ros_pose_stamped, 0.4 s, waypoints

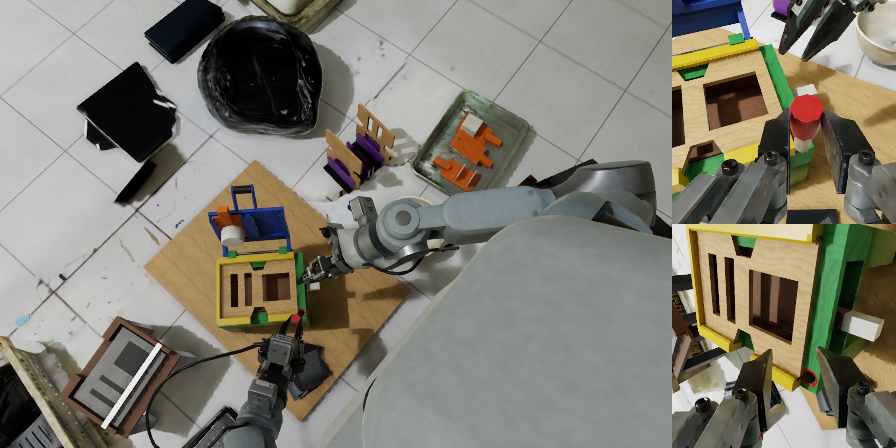R 299 -50 224, 34 55 -77, -42 -64 -64, 31. L 256 27 247, 39 -72 -57, -88 -47 0, 19. Camera 123 51 1200, 21 -23 -95, -75 -67 0
right_pose: {position: {x: 0.2986, y: -0.0503, z: 0.2238}, orientation: {x: -0.901, y: 0.266, z: -0.089, w: 0.330}}
right_gripper: {position: 0.0312}
left_pose: {position: {x: 0.2560, y: 0.0269, z: 0.2474}, orientation: {x: 0.761, y: -0.455, z: 0.395, w: 0.238}}
left_gripper: {position: 0.0190}

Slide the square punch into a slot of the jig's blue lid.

right_pose: {position: {x: 0.2650, y: -0.0812, z: 0.2407}, orientation: {x: -0.897, y: 0.216, z: -0.086, w: 0.376}}
right_gripper: {position: 0.0495}
left_pose: {position: {x: 0.2688, y: 0.0095, z: 0.2386}, orientation: {x: 0.762, y: -0.456, z: 0.394, w: 0.238}}
left_gripper: {position: 0.0000}
